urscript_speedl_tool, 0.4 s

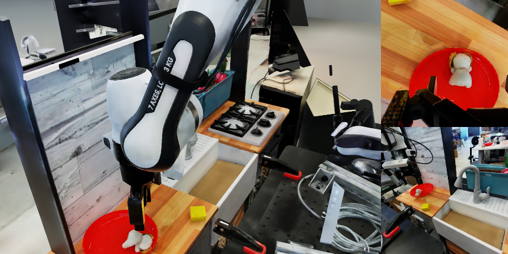R -108 548 549, 1 100 -1, -4 -1 -100, 87. Camera 656, 0 50 87, 100 0 0

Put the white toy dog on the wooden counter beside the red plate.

speedl(in_tool([-0.015, 0.007, 0.034, 0.00, 0.00, 0.00]), a=5)
rq_move(0)
